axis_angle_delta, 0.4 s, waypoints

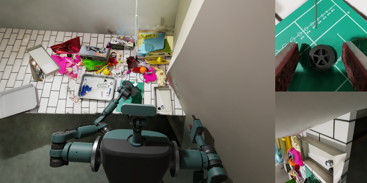R 249 -414 174, 76 0 -65, -65 0 -76, 86. L 558 30 24, 41 -41 -81, -71 -71 0, 37. Camera 46 1 1324, 34 1 -94, 6 -100 1

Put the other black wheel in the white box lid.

right position: 0.0 0.0 0.0; rotation: -0.04 -0.99 -0.13 0.1
left position: 0.0 0.0 -0.5; rotation: 0.75 0.64 0.17 0.5; gripper: 3.8
